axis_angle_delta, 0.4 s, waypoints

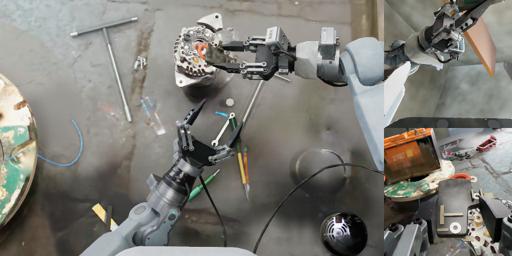R 511 -52 379, 11 96 -25, 97 -16 -20, 43. L 393 -63 384, 79 -52 32, 30 79 54, 100. Camera 107 -3 1456, 22 0 -97, 2 -100 0

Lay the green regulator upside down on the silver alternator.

right position: 5.3 3.8 -3.9; rotation: -0.92 -0.38 0.09 18.3; gripper: 0.0
left position: 0.0 0.0 0.0; rotation: -0.19 0.11 0.98 0.1; gripper: 10.1
